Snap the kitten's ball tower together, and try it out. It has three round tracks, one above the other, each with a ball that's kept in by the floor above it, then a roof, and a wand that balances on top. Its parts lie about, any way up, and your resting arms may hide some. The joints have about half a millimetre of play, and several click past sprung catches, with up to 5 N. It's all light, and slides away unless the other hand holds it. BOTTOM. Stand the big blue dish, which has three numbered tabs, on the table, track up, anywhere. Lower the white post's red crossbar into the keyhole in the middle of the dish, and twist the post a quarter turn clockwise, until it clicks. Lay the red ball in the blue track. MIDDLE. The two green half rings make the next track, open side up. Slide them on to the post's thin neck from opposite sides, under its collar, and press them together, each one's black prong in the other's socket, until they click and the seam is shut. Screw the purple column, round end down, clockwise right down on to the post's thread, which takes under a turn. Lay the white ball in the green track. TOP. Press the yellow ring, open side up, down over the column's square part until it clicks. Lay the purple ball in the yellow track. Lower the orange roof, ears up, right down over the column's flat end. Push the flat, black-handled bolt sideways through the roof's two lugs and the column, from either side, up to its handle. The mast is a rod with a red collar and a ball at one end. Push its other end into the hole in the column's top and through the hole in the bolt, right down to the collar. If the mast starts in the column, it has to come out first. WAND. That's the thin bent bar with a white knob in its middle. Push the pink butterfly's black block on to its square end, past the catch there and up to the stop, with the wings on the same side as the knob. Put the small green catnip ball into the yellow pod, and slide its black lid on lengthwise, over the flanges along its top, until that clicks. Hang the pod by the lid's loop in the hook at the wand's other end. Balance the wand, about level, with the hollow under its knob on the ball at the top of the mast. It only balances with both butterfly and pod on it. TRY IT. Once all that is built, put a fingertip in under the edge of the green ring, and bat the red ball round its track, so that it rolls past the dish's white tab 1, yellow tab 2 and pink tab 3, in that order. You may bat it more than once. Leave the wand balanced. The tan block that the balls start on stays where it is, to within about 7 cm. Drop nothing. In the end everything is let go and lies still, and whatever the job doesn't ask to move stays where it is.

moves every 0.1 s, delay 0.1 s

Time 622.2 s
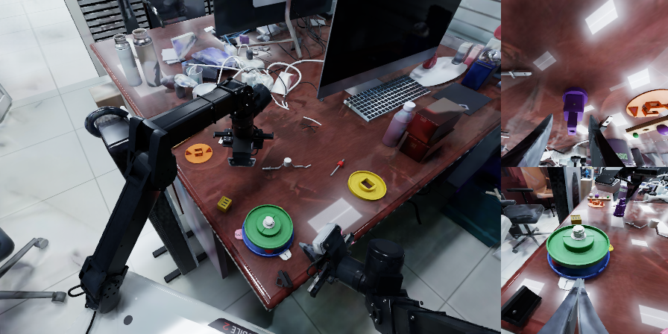C550 R529649321430534563567501574000 L494648399502597524400500506046

L500495503
L500494503
L499495503
L499495503
L499495503
L499495502
L499495502
L499495502
L500495503
L499495503
L499494503
L499495503
L499495503
L499495503
L499495503
L499495503
L499495503
L499495503
L499495503
L499495502
L500496502
L500496501
L500497501
L499498500
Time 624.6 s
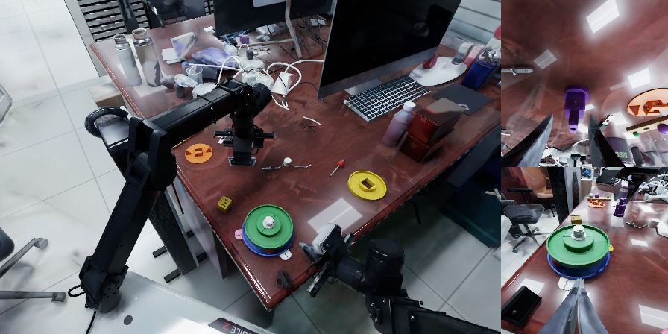C550 R529649321430534563567501574000 L494648400502597525400501505046

L499498500
L499506503
L499513506
L500516506
L500515506
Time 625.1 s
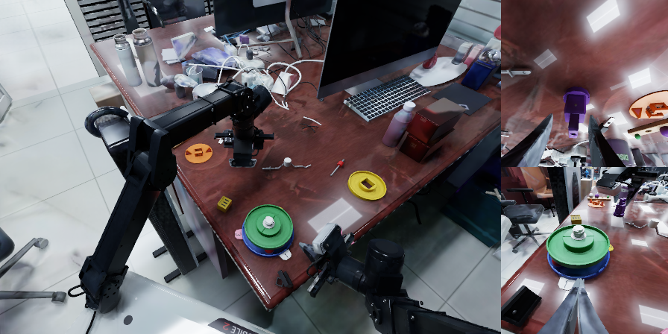C550 R529649321430534563567501574000 L494650401503597526400502505046

L500515504
L500513503
L500511503
L500510503
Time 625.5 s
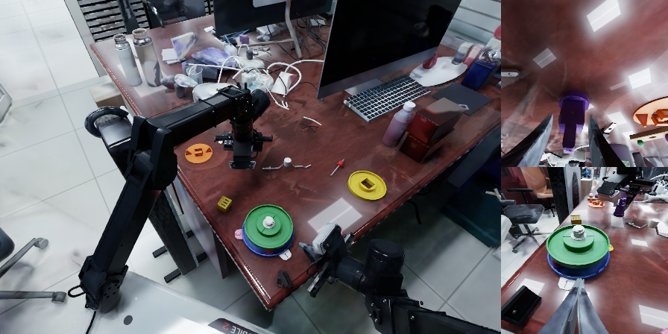C550 R529649321430534563567501574000 L494654403503596526400501504046

L500511503
L500511502
L500509501
L499505500
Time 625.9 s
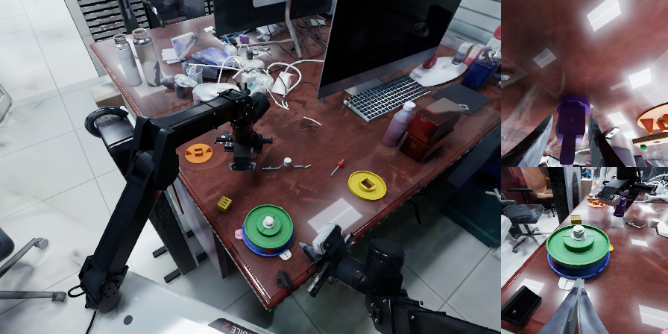C550 R529649321430534563567501574000 L494657403502596526400501505046

L499503500
L500503500
L500503500
L499503500
L499502500
L500503499
L500503499
L500502500
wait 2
L499502499
L499502499
L500502499
L500502499
L499502499
L499502500
L500502499
L500502499
L499502499
L499502499
L500502500
L500502500
L500502499
L499502499499499501500
L498502499
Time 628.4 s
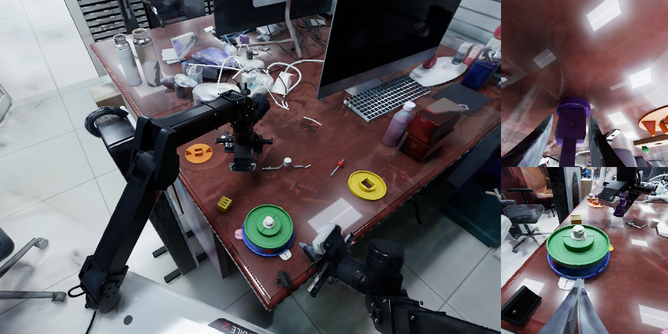C550 R529649321430534563567501574000 L494657403502596526400501505046

L498502499
L499502499
L499502499
L499502500
L498501500
L498501499
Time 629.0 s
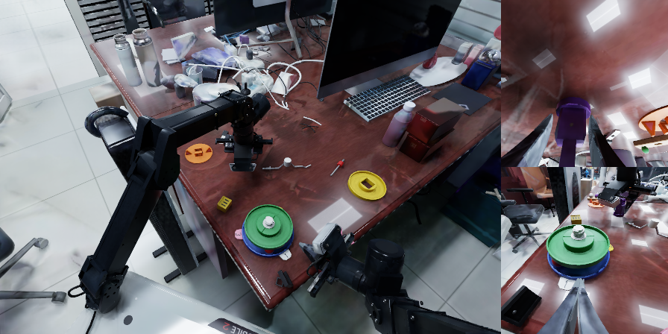C550 R529649321430534563567501574000 L494657403502597526400501505046

hold
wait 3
L499501500499500500460
L500501500499500500460
L500500500500500500468
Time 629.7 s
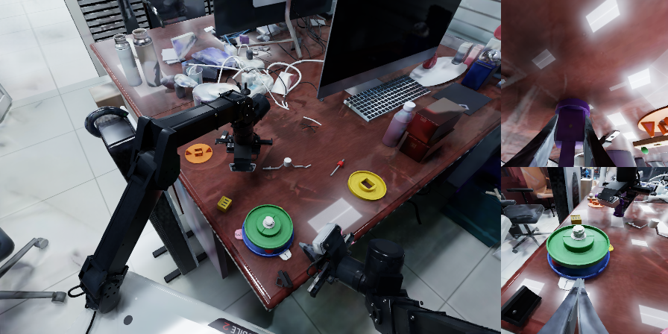C550 R529649321430534563567501574000 L494658403501597525400500505030

L501500500500500500471
L501501500500500500471
L501500500500500500471
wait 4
L497486496500499500490
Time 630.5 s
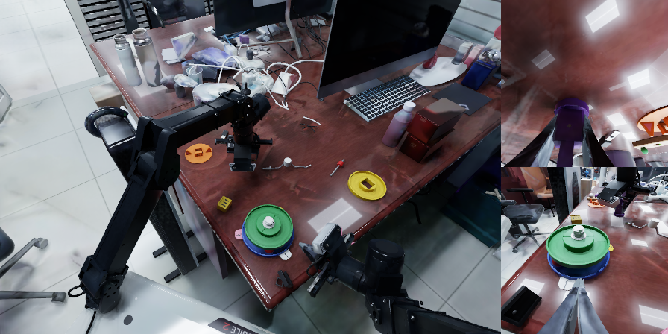C550 R529649321430534563567501574000 L494658403501597525400500504030

L495471492500497500490
L483466477499482499490
L473466465499468498490
L468487457499457499490
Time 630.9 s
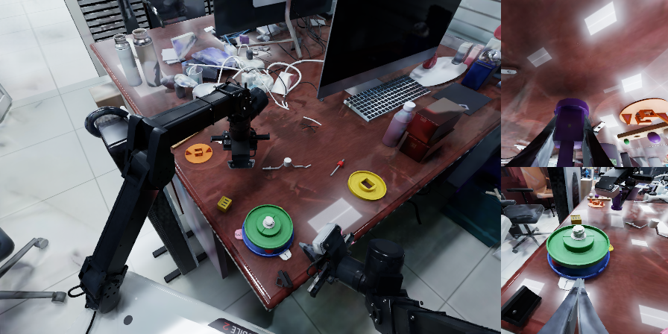C550 R529649321430534563567501574000 L488648396497597523401500485030

L468506456500453499490
L478524469501464499490
L488530484503476499490
L497519496504488498490
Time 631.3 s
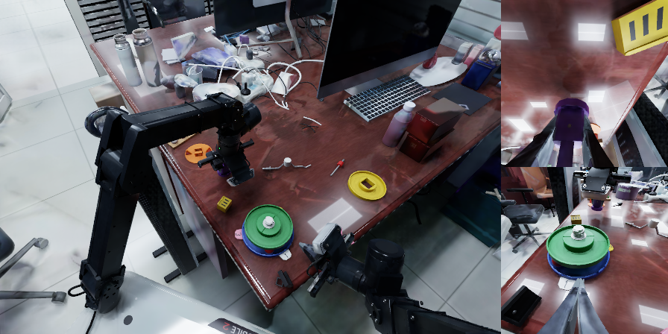C550 R529649321430534563567501574000 L478655383485597518418498443030

L501505500503495498490
L503496502503499498490
L501497501
L501497500
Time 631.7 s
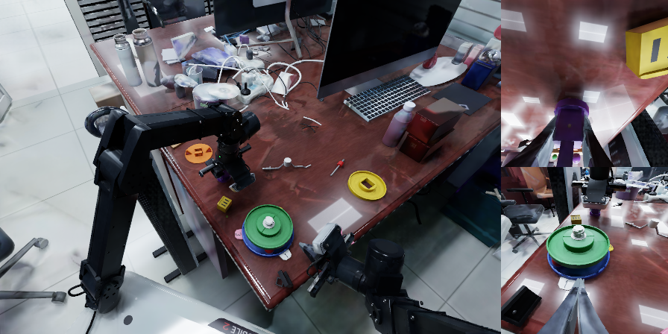C550 R529649321430534563567501574000 L478657383486597519420500440030

L501498500
L501498500
L501497500
L501497500
L501498500
L501497500
L501497500
L501497500
L500497500
L500498500
L500498500
hold
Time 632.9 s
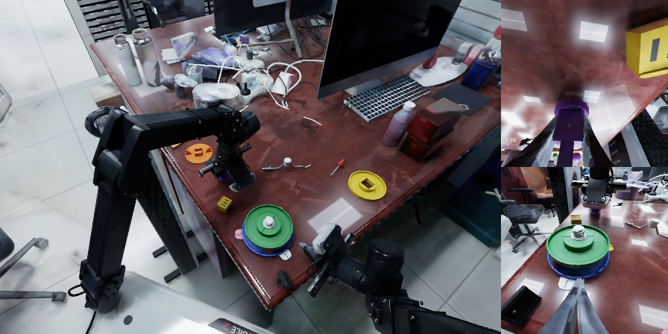C550 R529649321430534563567501574000 L478657383486597520420501440030

hold
L500502500
L500505500
L501504500
L501503501
L501502500500500500516
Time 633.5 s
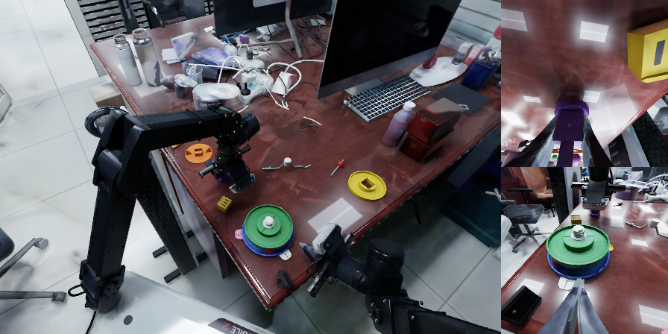C550 R529649321430534563567501574000 L478658383486597520420501440030

L500502500500500500516
L500502500499500500514
hold
hold
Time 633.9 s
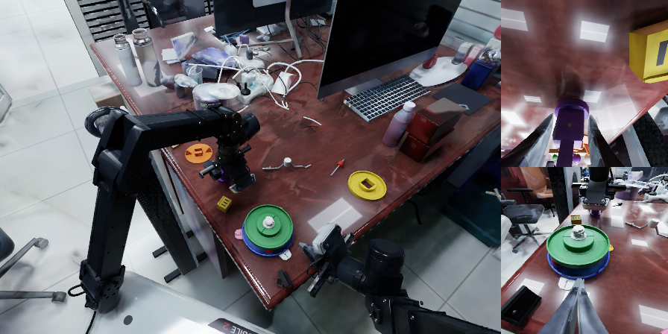C550 R529649321430534563567501574000 L478657383486597521420501440044

L500502499
hold
L500496498
L501490497
L503481495
L505474492
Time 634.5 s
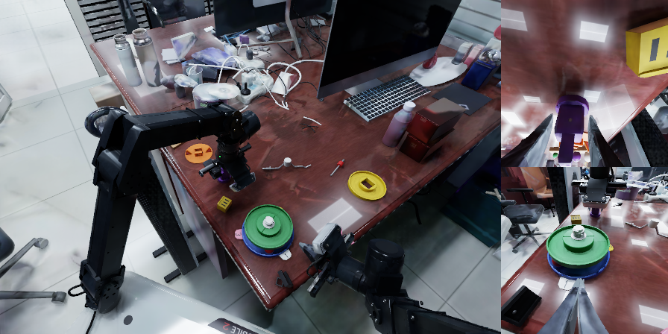C550 R529649321430534563567501574000 L478655382486597520420500440044

L503470493501491497500
L501470495501482495500
L499475497501472493500
L499480496501466492500
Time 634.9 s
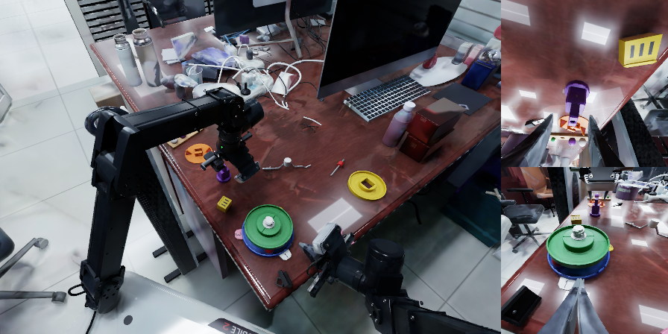C550 R529649321430534563567501574000 L480643381487597520433507426044

L498486496500461491483
L498489497500458490483
L498490499501454490489
L499489499501450489500
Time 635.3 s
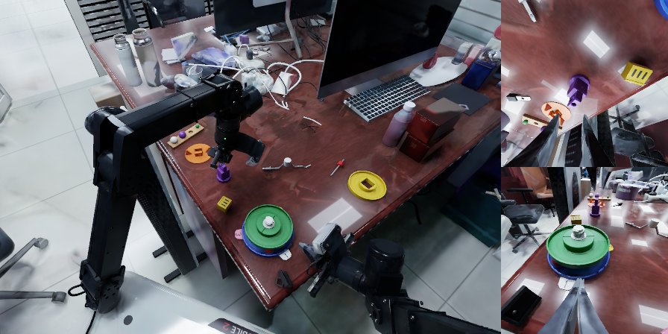C550 R529649321430534563567501574000 L479637381489598517478515404028

L499491499500447489500
L499492498500444489500
L499494498499442490500
L499495499499441490500
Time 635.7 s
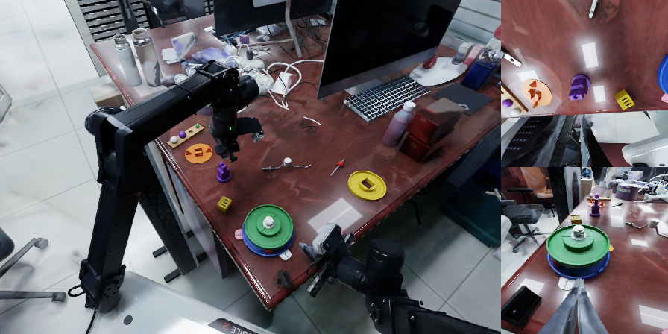C550 R529649321430534563567501574000 L479633382492599513545515412028

L499497499499441490500
L499499499499442491500
L500501500498444492500
L500503501498446493500
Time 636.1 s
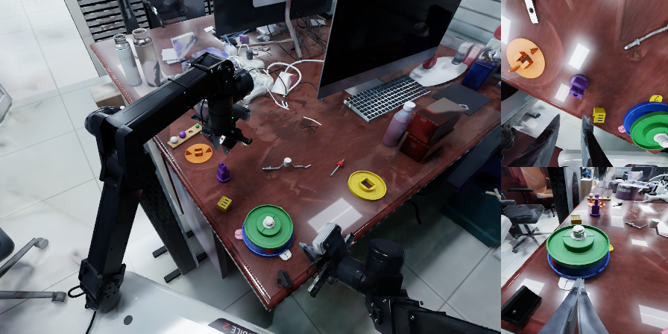C550 R529649321430534563567501574000 L478631382495600508593507463028

L500505500498449494500
L500506501498452495500
L500508501497456496500
L501510501498459496500
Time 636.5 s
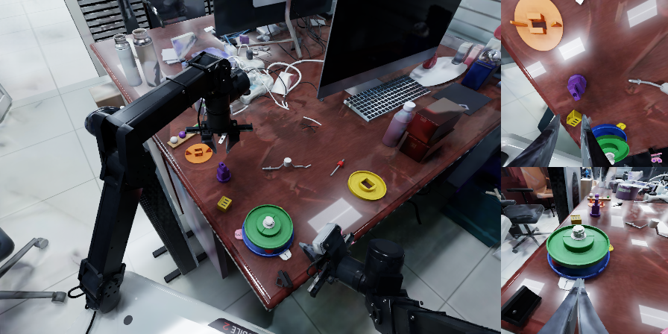C550 R529649321430534563567501574000 L478633382498600504598501522028

L501515501498463496500
L501517502498466497500
L502508502500479497500
L501502502501491498500
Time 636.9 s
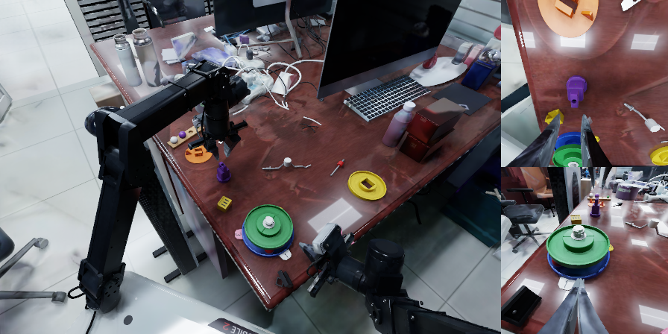C550 R529649321430534563567501574000 L478639382499600500581501558028

hold
hold
hold
hold
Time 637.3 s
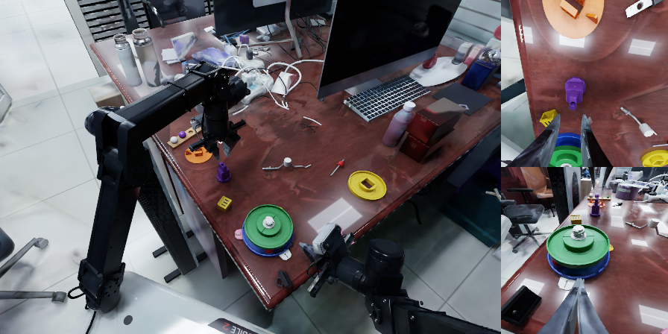C550 R529649321430534563567501574000 L478639383500600501580500560028

L500508500
L500516500
L501518501500499500500
L502514502
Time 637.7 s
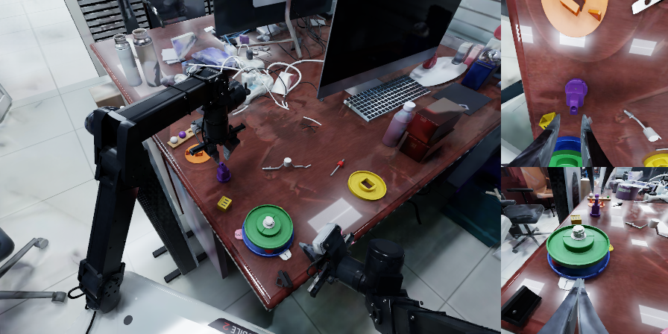C550 R529649321430534563567501574000 L478643382499600500580501560028

L501511502
L500509501
L500508501
L501507501
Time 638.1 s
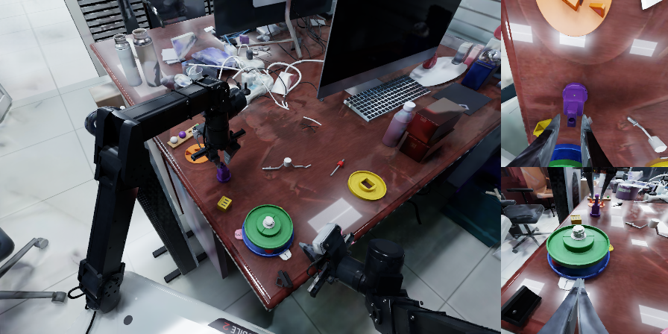C550 R529649321430534563567501574000 L478647382499600500580500560028

L501507501
L500507501
L500505501
hold
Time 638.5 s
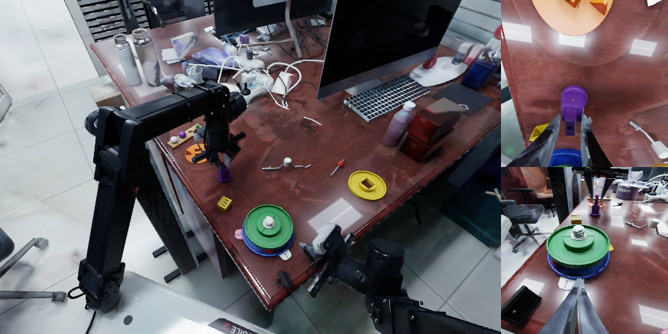C550 R529649321430534563567501574000 L478650382500600501580500560028

hold
hold
L500500500500499500472
L500500500500499500472
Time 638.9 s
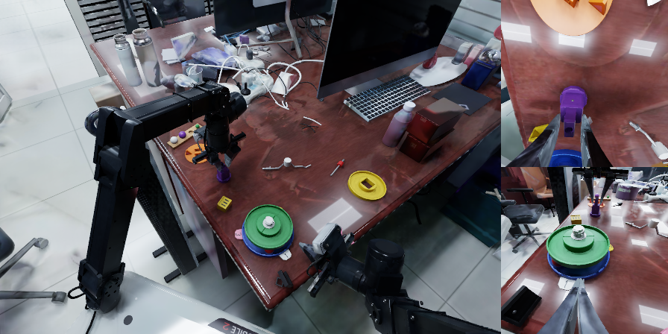C550 R529649321430534563567501574000 L478650382500600501579500561015

L500500500500500500485
L500500500500500500489
L500500500500500500489
L500500500500500500489
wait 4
R496485503
R493470505
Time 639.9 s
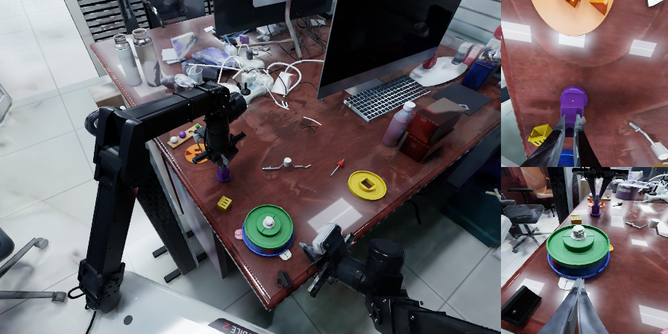C550 R528648321430534562566501575000 L478650382500600501579500561012

R487471507489506501500
R484483506477512503500
R482495505467518503524
R483499504464522502524
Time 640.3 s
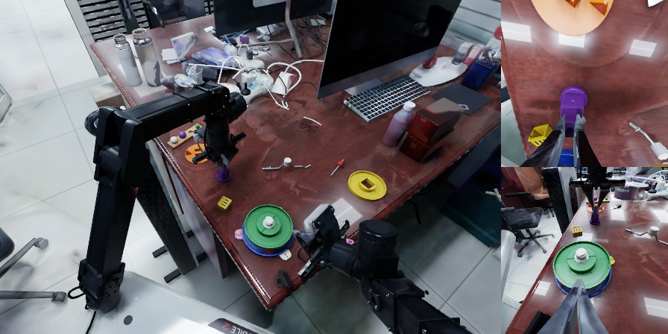C550 R522638324435545561573516567006 L478650382500600501579500561012

R483501502463527499517
R483503501462530496500
R482506499464535491500
R482508498466538487500
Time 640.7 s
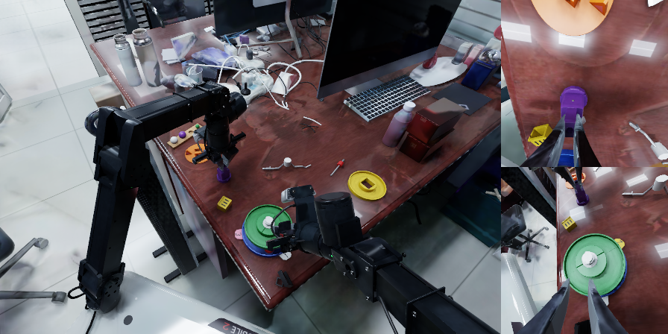C550 R512637326457573553590534527023 L478650382500600501579500561012

R484510495473541481500 L502486496
R486511493479543476500 L505473492
R488511491492542471500 L511466482500497500490
R490511491503540468500 L517467471499494500490
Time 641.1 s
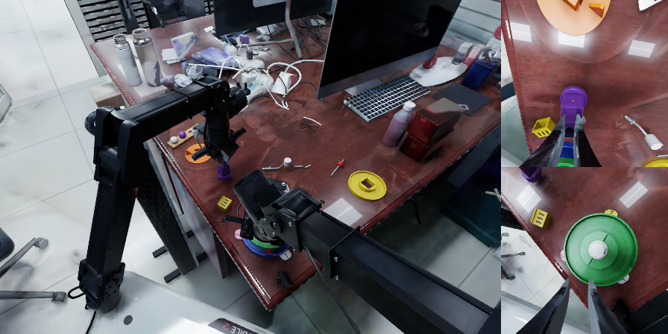C550 R502640325502591541596509475023 L480642381500600502578499562012

R494510491516532469500 L523472461498489500490
R497509493524526471500 L526475457498484500490
R499506495530517476500 L530479452499480500490
R500505496534510480500 L532481449499477500490
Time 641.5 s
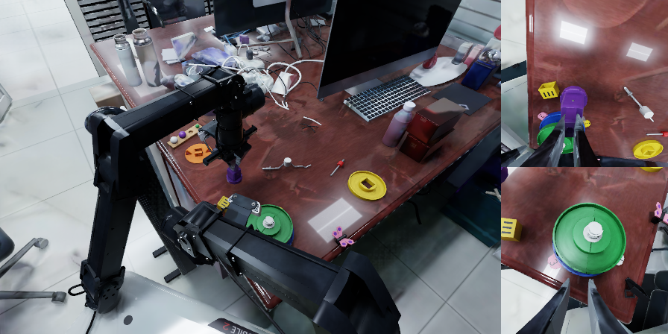C550 R496647321546572552582487445023 L491633365501600501567499574012

R502504497534502485500 L531485450499476500490
R503506498533497488500 L529489452498475500490
R508510501527496493500 L527494456499476501490
R513515502521495496500 L525497459499477501490
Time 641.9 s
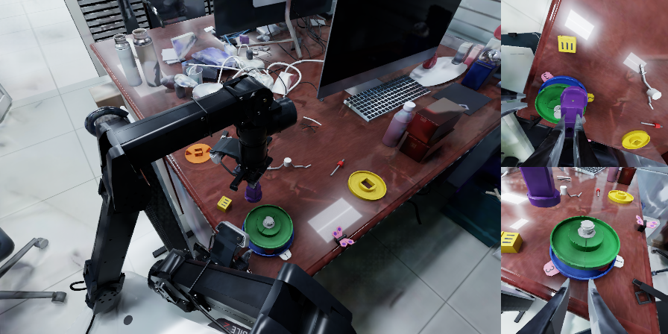C550 R497652318555541573581495442023 L503628346502600500545499589012

R510508503512497498500 L521508467499480501490
R503498504507498499500 L517517474499482501490
R503493509504499499500 L510514488500488501490
R507496512503499498500 L505506497500495500490
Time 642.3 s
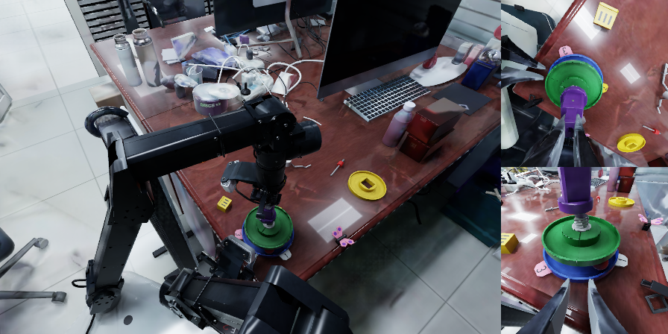C550 R499657319553535577582501443023 L510631335501600499526501597012

R507496512502499498500 L500502501
R506495510502499497500 L499502501
R504496506502499497500
R503498503502499497500
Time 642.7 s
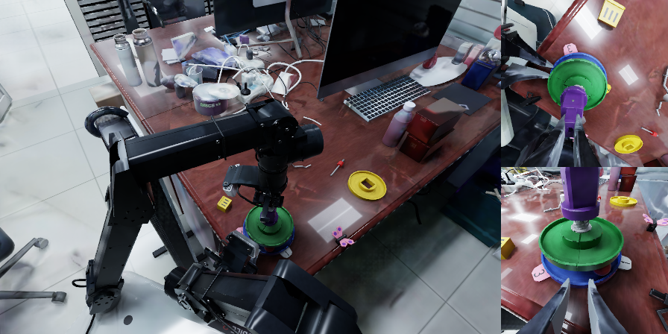C550 R501658322553535577582502443023 L510631336501600499524501597012

R503500502502499497500
R503501501502499497500
R503504501502500497500
R503506502502500497500
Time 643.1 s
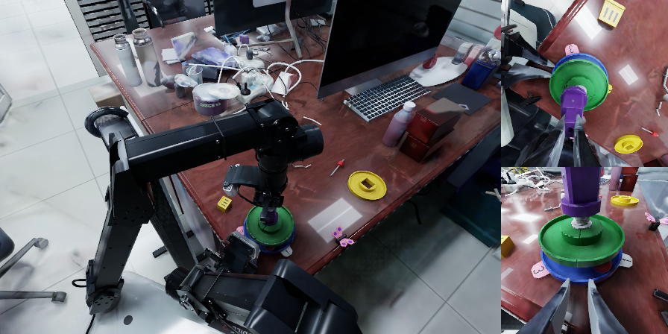C550 R501659322552535578583502444023 L510631336501600499524501597012

R503503502501500497500
R503501501
R503501500
R502501500
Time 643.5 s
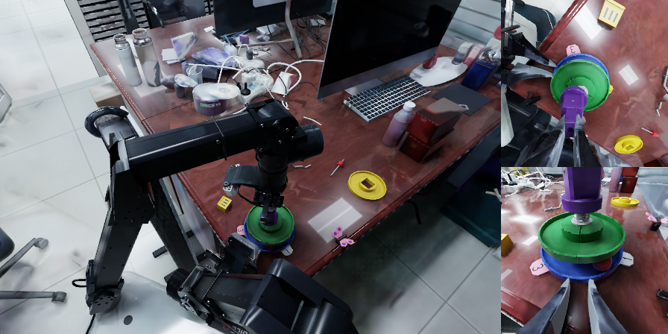C550 R501660323552533579583501444023 L510631336501600499524501597012

R502501500
R503501500
R503501500
R502501500
R502501500
R503501500
R503501500
R502501500
R502501500
R503501500
R503501500
R502501500
R502501499
R503501500
R503501500
R503501500
R502501500
R502501500
R502501500
R503501500
R503501500
R501499500
R499498500500500500500
R497497497
R497495494
R496494492
R497494492
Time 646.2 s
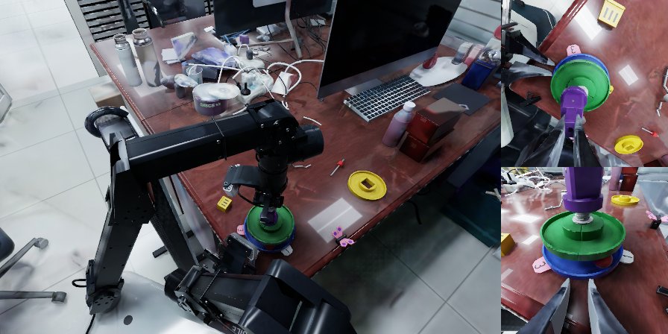C550 R500659321552534578583502444023 L510631336501600499524501597012

R497494493
R497494493
R497494493
R498495494
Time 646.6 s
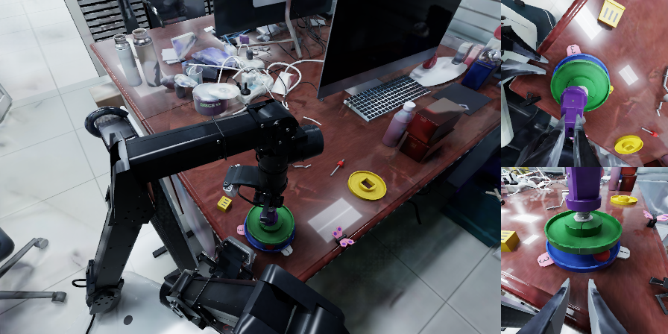C550 R498659319552534578583502444023 L510631336501600499524501597012

R500496496
R501496498
R501496500
R501496500
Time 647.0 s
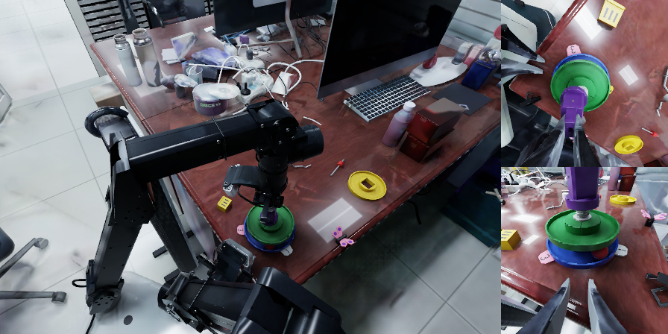C550 R498659318553534578582502443023 L510631336501600499524501597012

R501496500
R501496500
R501496500
R500496500
R500496500
R500496500
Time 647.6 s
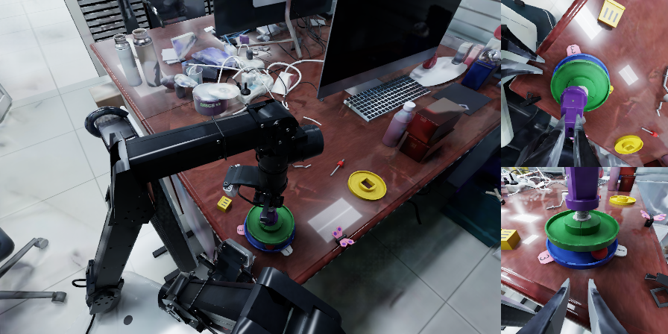C550 R498658318553534578582502443023 L510631336501600499524501597012

R500497500
R500497500
R500497500
R500497501
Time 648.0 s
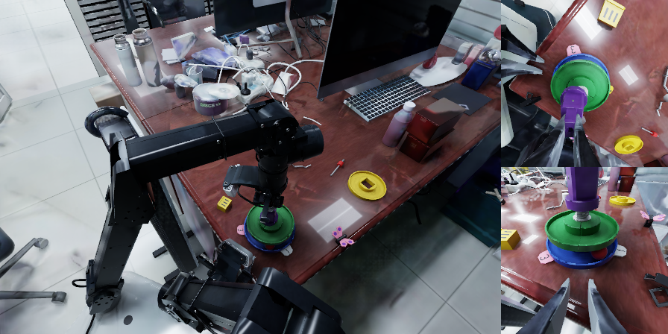C550 R498658318553534578583501444023 L510631336501600499524501597012

R500497501
R500497501
R500497501
R500497501
R500497501
R500498500
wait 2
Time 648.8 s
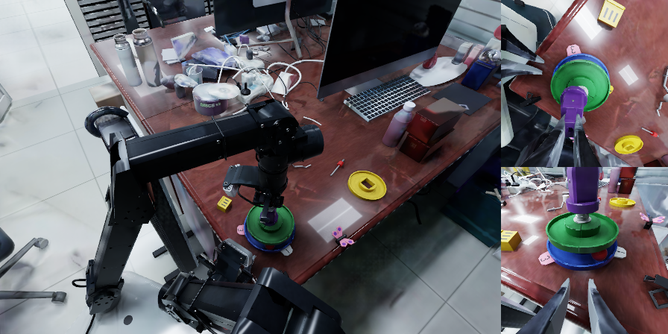C550 R498658318553533578583501444023 L510631336501600499524501597012

hold
R503496504
R505493508
R507490510
R507489511501500499500
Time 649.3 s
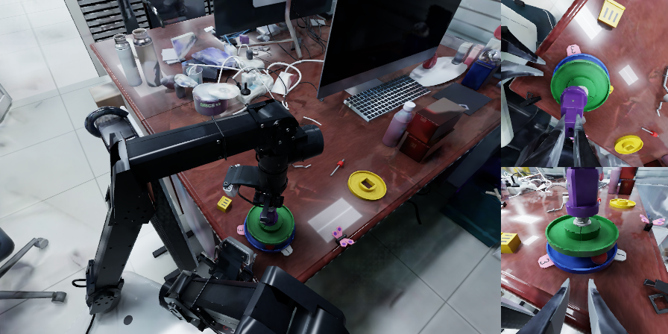C550 R500656320553533578583501444023 L510631336501600499524501597012

R508495511
R508501512
R506503511
R504501509
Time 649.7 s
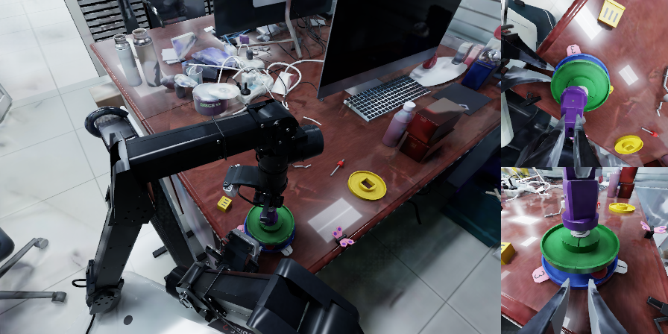C550 R503656324554532578583500443023 L510631336501600499524501597012

R502501505
R501502503
R500505502
R500506501
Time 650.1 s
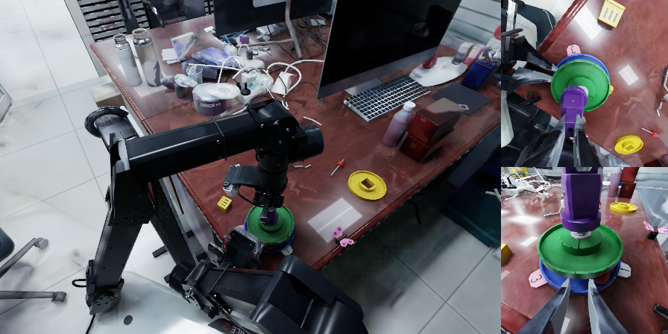C550 R503657325553532579583500444023 L510631336501600499524501597012

R500505501
R501507500
R501511500
R500512500
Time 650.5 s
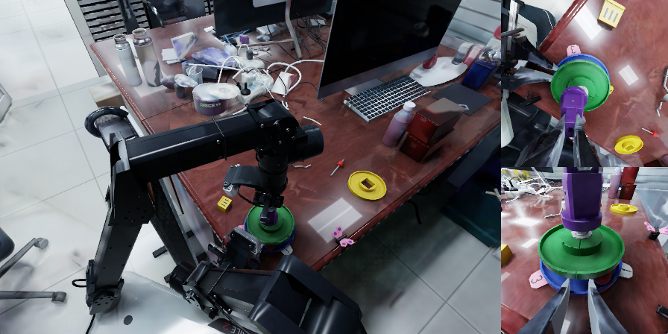C550 R503657325553529580583501444023 L510631336501600499524501597012

R500512499497500502500
R500512498495500503500
R500513498495501504500
R500512498495501504500
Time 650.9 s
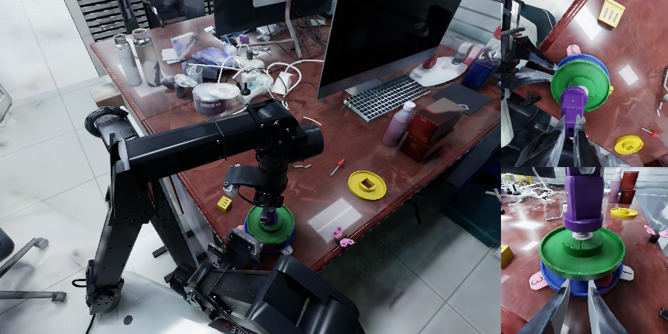C550 R503657326553526580583500445023 L510631336501600499524501597012

R500512498495501504500
R500512498495501504500
R500512498495501504500
R500512498495501504500
R500512498495501504500
R500513498495501504500
R500512498495501504500
R499511497495500504500
R499511497495500504500 L502500502
R499512497495501504500 L503501505
R499512497495501504500 L504501507501500500490
R500511497495501504500 L503500507
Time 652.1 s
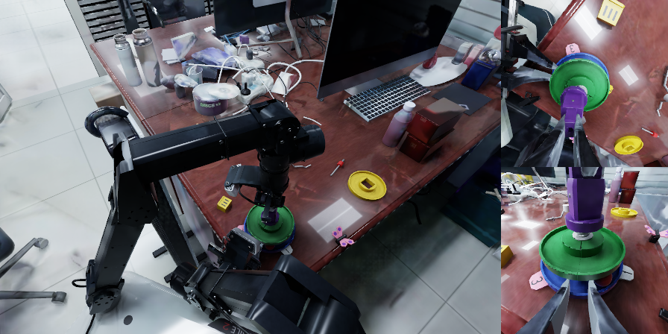C550 R503657326553527580583500445023 L511632337501600499524501597012

R500511498495501503500 L502499505
R500512498495500503500 L500499503
R500511497496500503500
R499511497496501504500
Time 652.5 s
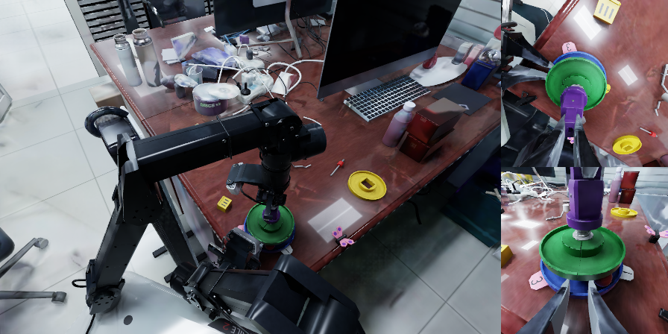C550 R503657326553526581584499445023 L511632338501600500524500597012

R499512497495501504500
R500511497495501504500
R500511498495501504500
R500511497495500504500
